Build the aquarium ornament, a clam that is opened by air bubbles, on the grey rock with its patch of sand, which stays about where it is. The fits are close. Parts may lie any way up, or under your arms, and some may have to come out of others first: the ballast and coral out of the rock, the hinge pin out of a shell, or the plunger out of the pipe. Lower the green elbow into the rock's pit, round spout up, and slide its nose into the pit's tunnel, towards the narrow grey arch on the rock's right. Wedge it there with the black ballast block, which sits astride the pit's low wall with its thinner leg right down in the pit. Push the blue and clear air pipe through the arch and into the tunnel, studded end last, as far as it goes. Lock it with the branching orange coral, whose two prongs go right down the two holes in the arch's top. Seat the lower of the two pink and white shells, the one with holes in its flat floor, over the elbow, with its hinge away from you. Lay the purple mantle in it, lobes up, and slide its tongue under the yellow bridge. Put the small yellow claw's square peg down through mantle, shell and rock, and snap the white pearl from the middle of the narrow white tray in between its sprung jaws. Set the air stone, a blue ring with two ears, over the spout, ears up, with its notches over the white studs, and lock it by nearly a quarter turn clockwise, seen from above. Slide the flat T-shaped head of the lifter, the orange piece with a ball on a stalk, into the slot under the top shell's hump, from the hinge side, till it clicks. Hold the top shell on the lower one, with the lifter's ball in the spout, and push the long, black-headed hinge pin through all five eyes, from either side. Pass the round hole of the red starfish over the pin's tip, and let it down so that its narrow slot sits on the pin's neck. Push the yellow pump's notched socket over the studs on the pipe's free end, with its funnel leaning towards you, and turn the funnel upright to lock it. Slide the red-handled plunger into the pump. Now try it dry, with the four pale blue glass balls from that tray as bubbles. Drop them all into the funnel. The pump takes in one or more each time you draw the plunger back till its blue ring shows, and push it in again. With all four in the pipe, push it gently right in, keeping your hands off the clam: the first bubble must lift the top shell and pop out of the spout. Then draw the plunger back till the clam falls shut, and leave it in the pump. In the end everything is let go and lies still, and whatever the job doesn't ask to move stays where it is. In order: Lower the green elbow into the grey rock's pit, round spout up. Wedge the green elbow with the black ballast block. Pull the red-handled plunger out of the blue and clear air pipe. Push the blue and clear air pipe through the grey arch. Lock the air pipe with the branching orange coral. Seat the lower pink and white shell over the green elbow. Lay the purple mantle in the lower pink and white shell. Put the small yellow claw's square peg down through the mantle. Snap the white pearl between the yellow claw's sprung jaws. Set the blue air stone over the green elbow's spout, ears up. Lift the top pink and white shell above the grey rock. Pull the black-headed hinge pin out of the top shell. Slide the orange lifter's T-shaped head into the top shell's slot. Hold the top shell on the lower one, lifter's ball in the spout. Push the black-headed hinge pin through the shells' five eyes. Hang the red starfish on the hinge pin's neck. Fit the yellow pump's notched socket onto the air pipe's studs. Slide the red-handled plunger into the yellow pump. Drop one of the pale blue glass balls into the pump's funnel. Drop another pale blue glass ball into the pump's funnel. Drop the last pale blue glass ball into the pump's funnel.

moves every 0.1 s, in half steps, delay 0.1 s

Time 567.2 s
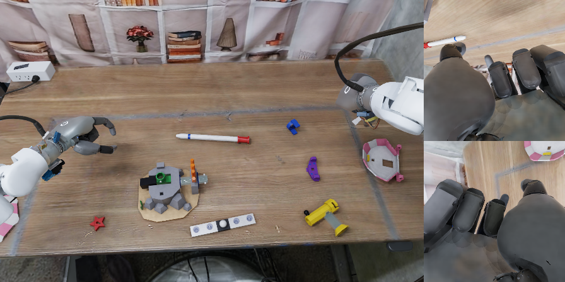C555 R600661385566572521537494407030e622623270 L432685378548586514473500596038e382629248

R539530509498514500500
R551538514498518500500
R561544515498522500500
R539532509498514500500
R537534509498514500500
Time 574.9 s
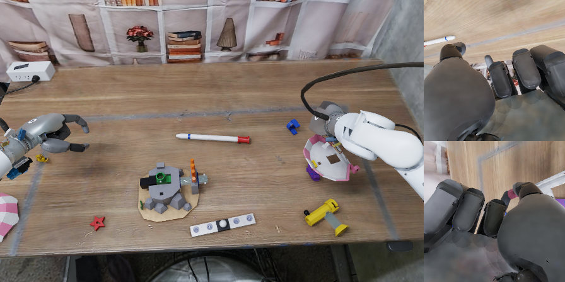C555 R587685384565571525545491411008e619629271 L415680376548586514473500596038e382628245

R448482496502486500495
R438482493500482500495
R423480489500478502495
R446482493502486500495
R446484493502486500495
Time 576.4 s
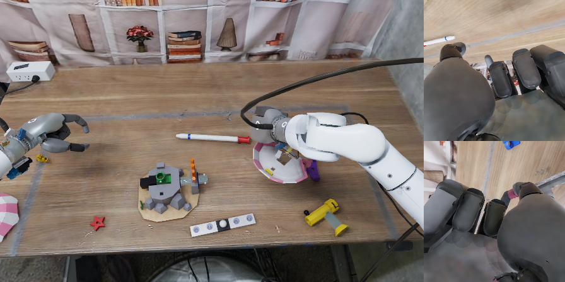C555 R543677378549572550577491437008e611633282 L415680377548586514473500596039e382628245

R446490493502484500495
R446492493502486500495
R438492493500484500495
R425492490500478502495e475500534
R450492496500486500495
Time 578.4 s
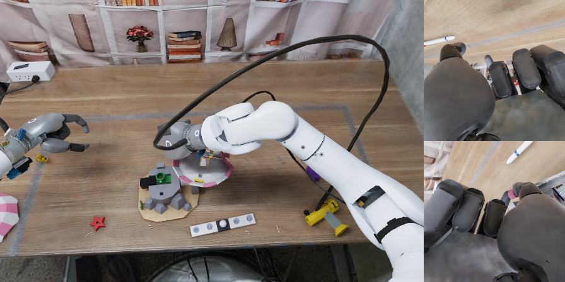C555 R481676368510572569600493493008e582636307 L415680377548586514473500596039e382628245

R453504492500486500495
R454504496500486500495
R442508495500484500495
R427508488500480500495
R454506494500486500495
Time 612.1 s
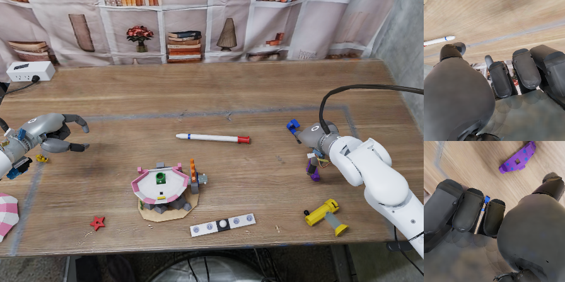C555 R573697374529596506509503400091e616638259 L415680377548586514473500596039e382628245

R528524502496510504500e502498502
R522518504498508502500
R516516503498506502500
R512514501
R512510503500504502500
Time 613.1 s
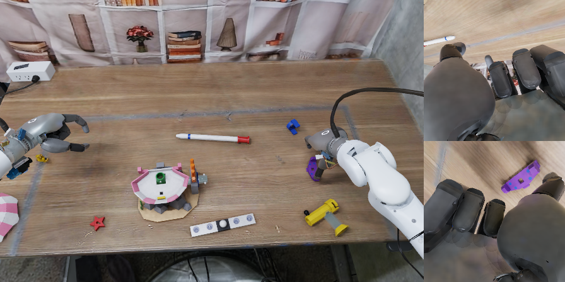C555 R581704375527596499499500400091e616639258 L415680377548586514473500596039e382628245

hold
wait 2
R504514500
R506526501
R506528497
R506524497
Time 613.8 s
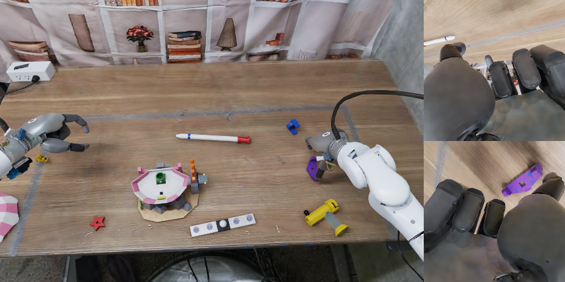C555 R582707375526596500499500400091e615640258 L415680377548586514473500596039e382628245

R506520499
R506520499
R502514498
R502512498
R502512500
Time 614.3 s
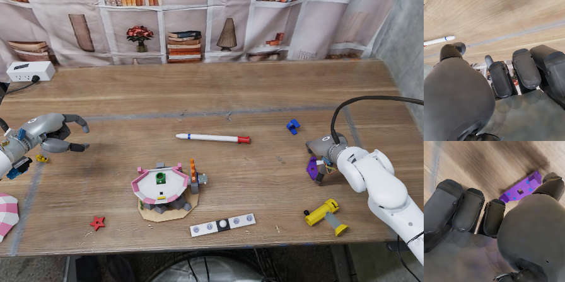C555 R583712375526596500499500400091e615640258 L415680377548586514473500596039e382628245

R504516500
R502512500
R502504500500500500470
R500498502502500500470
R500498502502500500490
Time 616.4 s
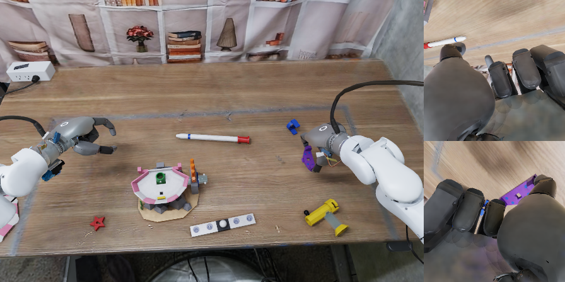C555 R573694373523597505511502401070e618635257 L432685378548586514473500596039e386635246

R472464496502488502500
R470466495504488502500
R455458492504484502500
R443448491506478504500
R466466497504486502500
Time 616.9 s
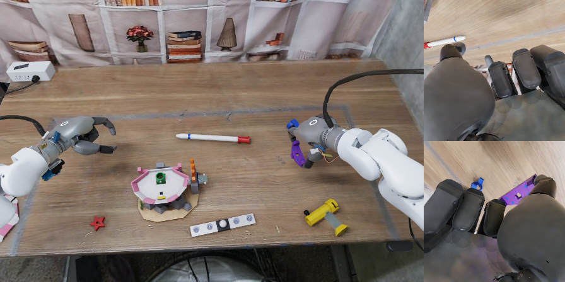C555 R564685371519598509523504403070e620633258 L432685378548586514472500596039e386635247

R466468499504486502500
R451462492504480502500
R439454491506476504500
R462472495504486502500
R460476495504484502500
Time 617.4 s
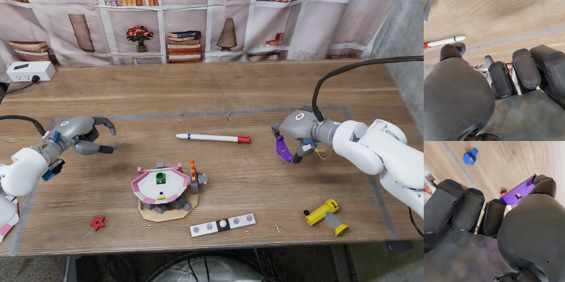C555 R553676369514598515537508408070e620631261 L432685378548586514473500596039e386635247

R447472489504478502500
R439466491504474502500
R437470491506474503500
R433472490506472503500
R441480489504474502500e497490532
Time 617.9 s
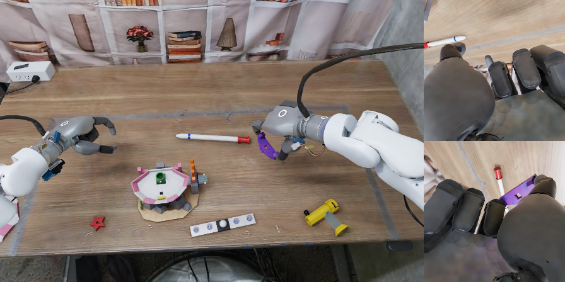C555 R539670366509597520554513417070e620629267 L432685378548586514473500596039e386635247

R439482491504474502500
R435486488504472500500
R443488489504476500500
R441494491504474500500
R435498490504470500500
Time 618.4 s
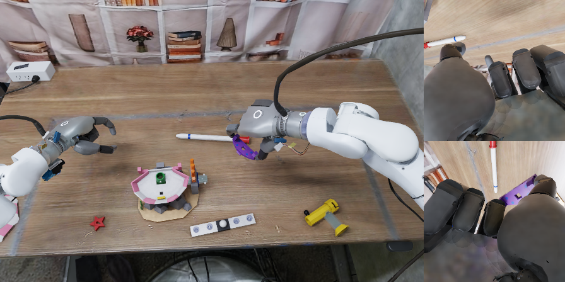C555 R523666363502597526573516434070e616630276 L432685378548586514473500596039e386635247

R445498491504476500500
R446502493504476498500
R437506491504470498500
R445506489502476498500
R449512492502476496500
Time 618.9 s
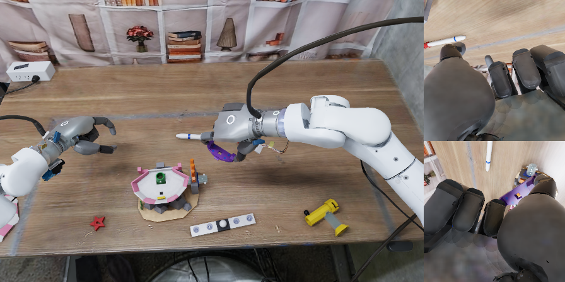C555 R509666360496596529586518451070e610632286 L432685378548586514473500596039e386635247

R441518491504472494500
R447514491502476496500
R449518492502476496500
R443524491504474494500
R445522487503476494500
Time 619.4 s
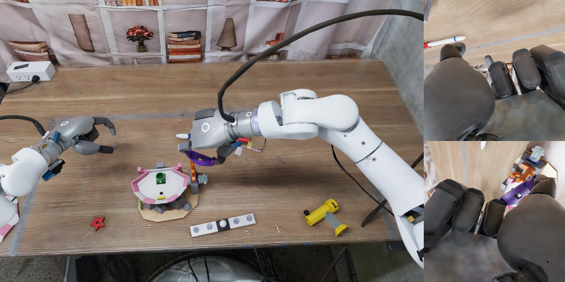C555 R496670358494595531595516471070e600634296 L432685378548586514473500596039e386635247

R449526490501476494500
R445534491503474492500
R447534489503476492500
R451538490501478490500
R451544492501478490500
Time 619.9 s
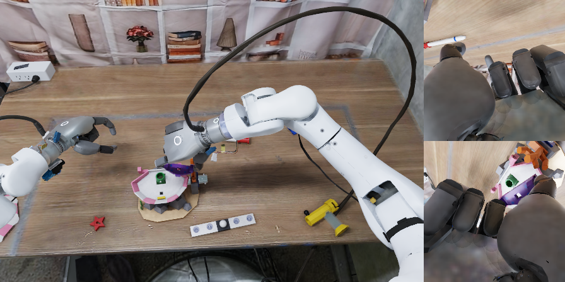C555 R481678355493594532599510495070e586634307 L432685378548586514473500596039e386635247

R451544490501478490500
R473528492501488494500
R482524496501492494500e486480519
R484530499501492494500e486478521
R484530497501490494500
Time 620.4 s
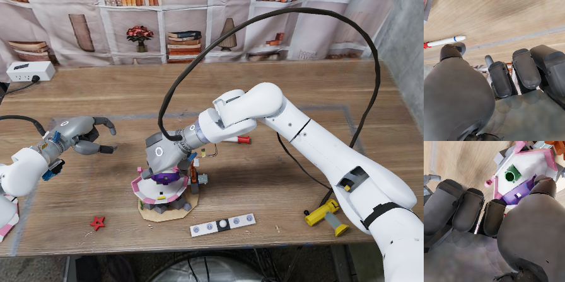C555 R473685353493594532600505506070e576632312 L432685378548586514473500596039e386635247

R486526495500492496500
R488520497500494496500
R492516497
R492512497500496498500e495482512
R492512499500496496500e495480514
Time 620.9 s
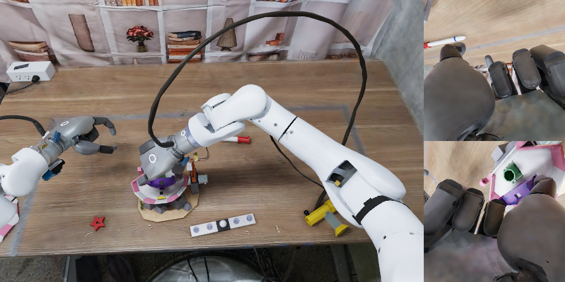C555 R469691352494594532599503511070e572631314 L432685378548586514473500596039e386635247

R496514502500496496500
R494514499500496498500
R498510500
hold
hold
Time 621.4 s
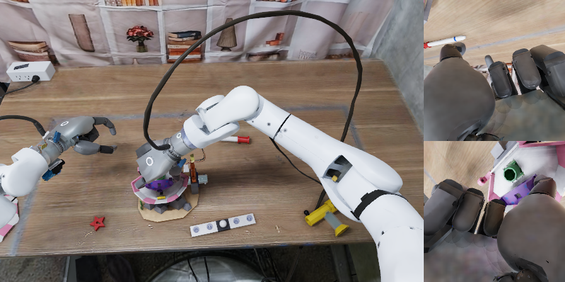C555 R468693352494594532599501514070e571629316 L432685378548586514473500596039e386635247

hold
R500506500498500498500
R500512500494502497500
R502514500494502497500
R502514500494502499500
R500514498494502499500
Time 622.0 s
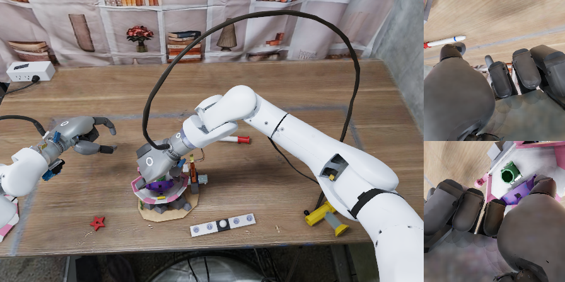C555 R468695352496595530599500513070e569628317 L432685378548586514473500596039e386635247

R502516500494502497500e495486510
R502510500e499484510
R504504504
R504502502
hold
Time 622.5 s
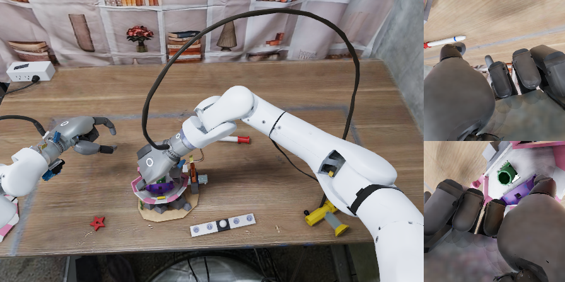C555 R468697352497596527599499513070e568626318 L432685378548586514473500596039e386635247

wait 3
R500506500
R500512498
R503514494
R503512490
R503508486
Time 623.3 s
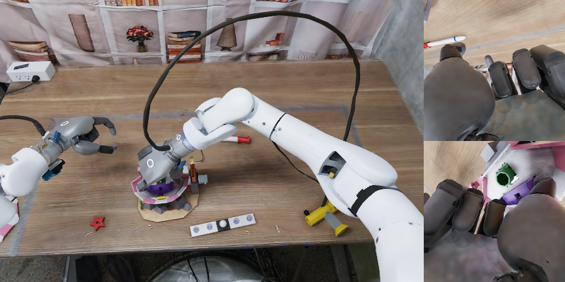C555 R468699352497596527599500512070e569627317 L432685378548586514473500596039e386635247

R501504484
R499502488
R499500494
hold
hold
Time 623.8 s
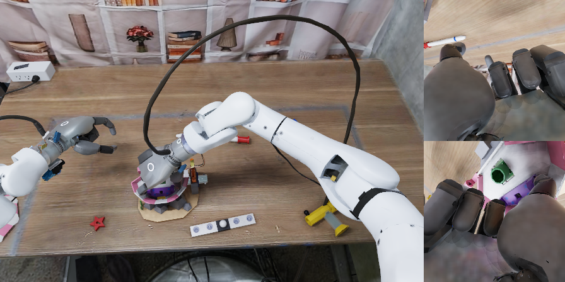C555 R468699350497596527599499512070e570628317 L432685378548586514473500596039e385634247

R500500498500500500515 L470510499499504516500
R500500498500500500515 L442520501497510530500
R500500498500500500508 L450514502498508522500
R500486496 L452516502498508520500
R501472492 L442524499498512528500
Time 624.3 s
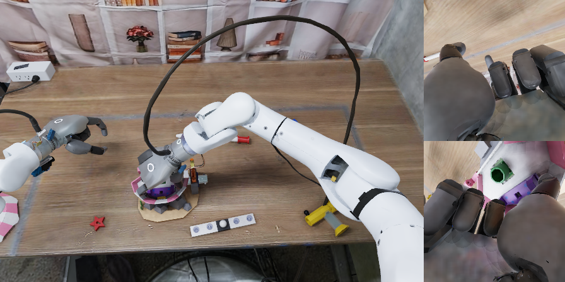C555 R468699349498596526599499512080e571628316 L424688378534593511480496598039e384631249

R500476496 L450518502498508522500
R508472501500504502500 L450514504498508522500
R516464503498508504500 L440522499498512528500
R512472505498506504500 L450516502498506520500
R521478512496514506500 L450516502498506522500
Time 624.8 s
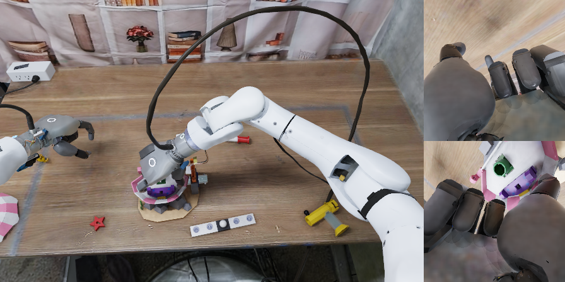C555 R470692349497597525600501509080e575628316 L411692379515598508488494599039e382627253

R535478519491524509500 L440524499497512530500
R531488519496520506500 L450516500496508520500
R531490517493520507500e544500482 L450514502496508520500
R539486519489526511500e554502475 L438522501497512530500
R538496523494520505500 L454516500498506520500
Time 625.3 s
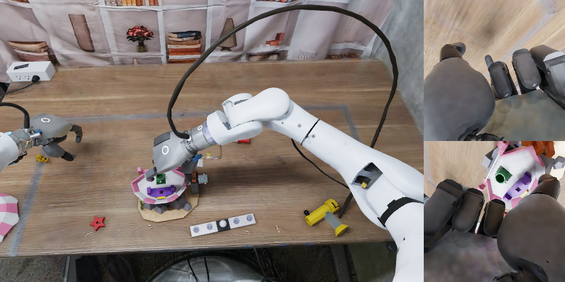C555 R477687353494598519599508491080e584629312 L399697379494600506499494600039e382625257

R531494517491520507500 L454512500498506520500
R537488519489528513500 L440520501498512528500
R538496523493522507500 L452514500498508520500
R535496517491520507500 L454514502498508520500
R536488521489528511500 L442522499500512528500
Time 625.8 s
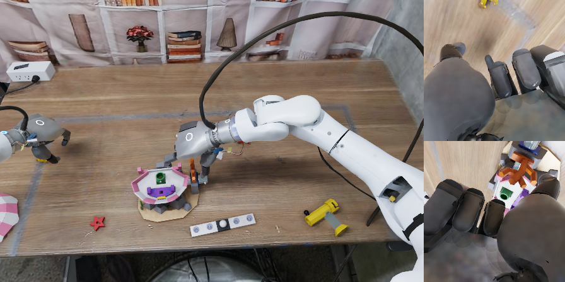C555 R487686358490599513594514470080e595630305 L387701380475597506508495600039e382623260

R536498523494522505500 L456516500498506520500
R533498517491520507500 L456516498498508520500
R538492521489528511500 L440520501498512528500
R538498523493522507500 L454518498496506520500
R535496517491522509500 L486508499
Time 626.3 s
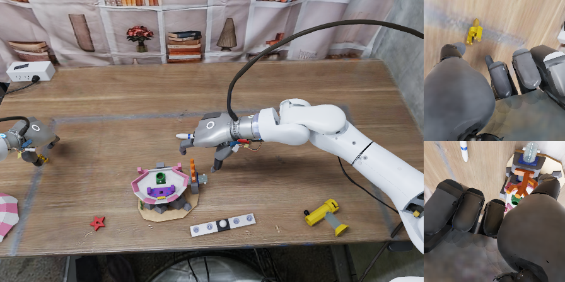C555 R496684364484598508584517449080e603630298 L373705380455589509518499598039e382622263

R540494521487528513500
R559500533487536511500 L496502498
R554498531487534511500 L496502498
R554498529487534511500 L496502498
R554498531487534513500 L498502498
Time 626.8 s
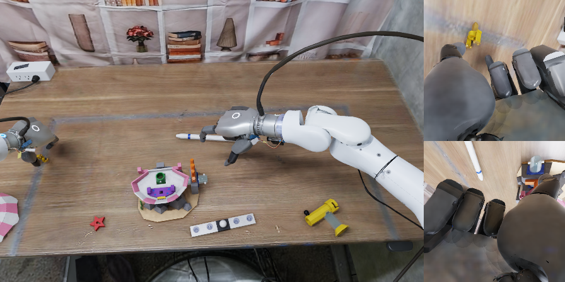C555 R508683371475597502565518426080e610629289 L373705380454588509518500598039e382622264

R556502531487536513500
R556504529487536513500
R554504527487534511500
R554504529487534511500
R554504531487534513500
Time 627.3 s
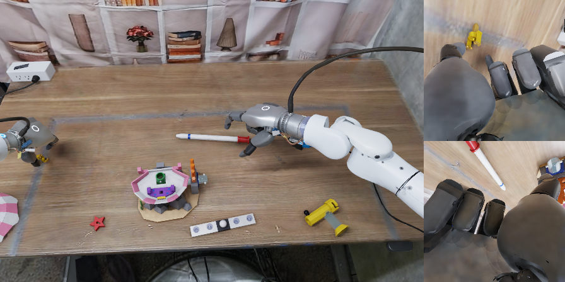C555 R523683380463593500534513407080e616627281 L373706380453588508518500598039e382622264

R556506529487534513500
R552508526487532511500
R542506522489526509500
R533504519491520507500e499512484
R519502512496512504500e497514488
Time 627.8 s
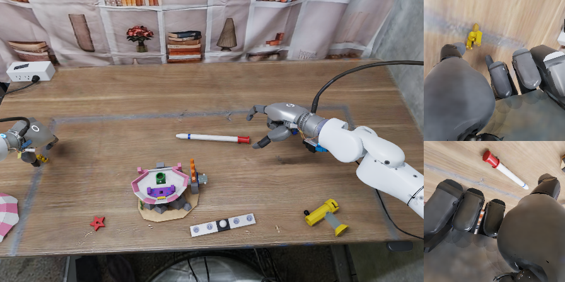C555 R534684386455589501510506401080e619626276 L373706380453588508518500598039e383622264

R515504509498510504500 Le504510496
R517504509496512504500 Le504510496
R515504509496512504500
R513502507498508504500 L496496502
R511502507498508504500 L496498500
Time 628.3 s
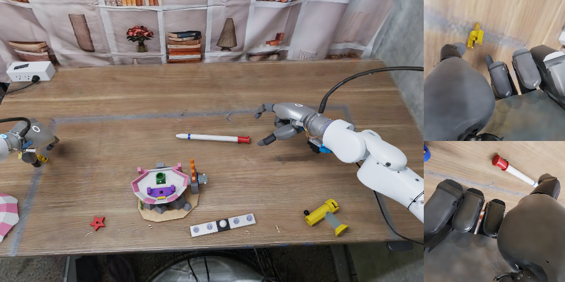C555 R538685388452588502499502400080e618628274 L373706380454588508518500598039e383623264

R513504507496508504500
R511504507496508504500
R509504507498506502500
R506502504
hold
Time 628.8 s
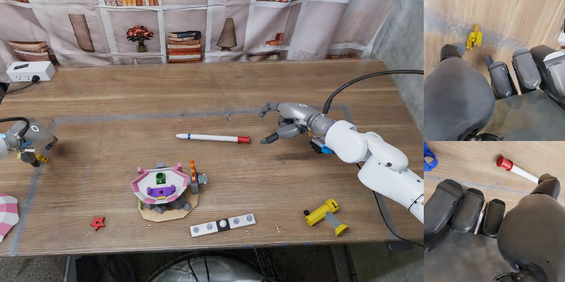C555 R541685390450587503494500400080e618628274 L372706380453588508518500598039e383623264

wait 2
L492514503
L486526505
L488526501500500498500
L490522501
L490518501
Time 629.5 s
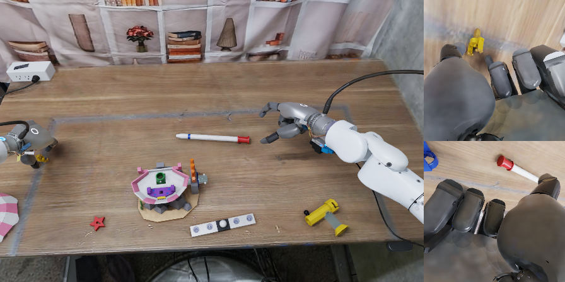C555 R541685390450587503494500400080e618629274 L370710380454588509518499598039e384625265

L492516501
L496512502
L496512502
L496514502
L494514499
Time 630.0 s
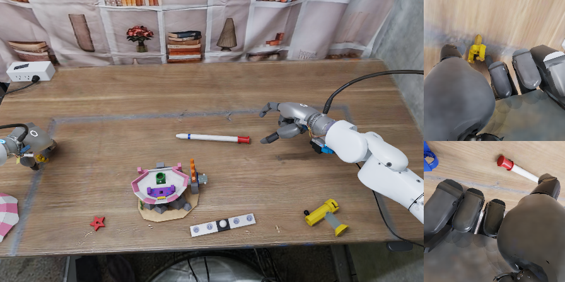C555 R541685390450587503494500400080e618629274 L368713381454588509518499598039e385626267

L496512500
L498506500500500500469
L500502500500500500469
L500500500500500500490
hold
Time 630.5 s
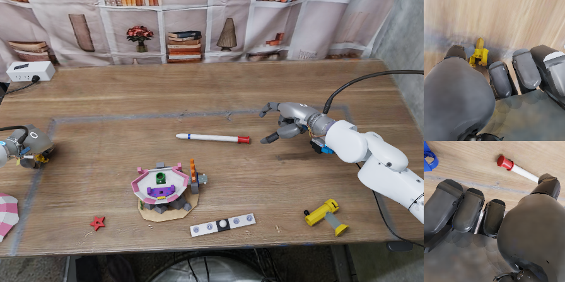C555 R541685390450587503494500400080e618629274 L367715381454588509518500598016e386626268

hold
hold
L500500500500500500504
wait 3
L508470499500500498500
L516442495500500496500
L537418491503498490500
L556414485501496486500
L572420476502496482500
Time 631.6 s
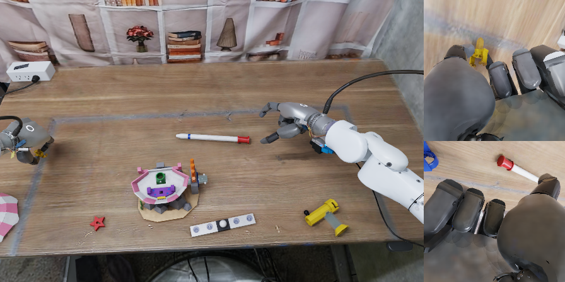C555 R541685390450587503494500400080e618629274 L373703379460591507515499599016e382622263

L583422473502496478500
L589432467500494478500
L593438468500494476500
L585454469500496480500e495504459
L571466472499496484500e503520464
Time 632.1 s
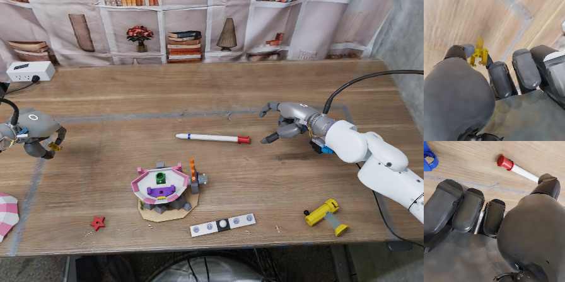C555 R541685390450587503494500400080e618629274 L394686372479598506508496600016e378615251

L568468478502496480500
L543474488501498488500
L544482484501496490500
L556482481501494484500e512542473
L570480474500496482500e517554469
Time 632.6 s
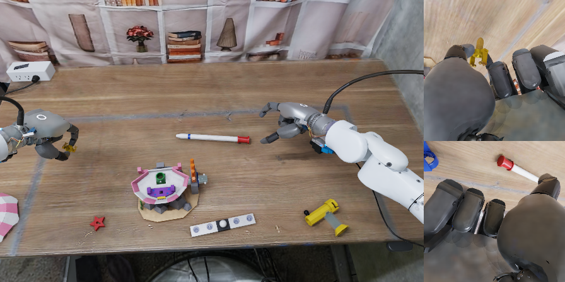C555 R541685390450587503494500400080e618629274 L408680367492600505503495600016e378618245

L550484484501496486500
L547484486503496486500
L560490481502496482500
L574492474500496480500
L550494482499496488500
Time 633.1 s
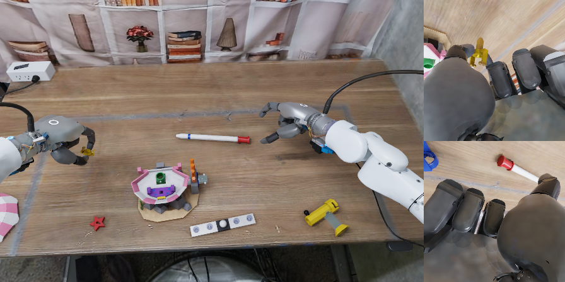C555 R541685390450587503494500400080e618629274 L424677362509599506498495600016e382628238

L550500482499496488500
L560502479502494482500
L575506472500496480500
L550504480499498486500
L550510482501498486500
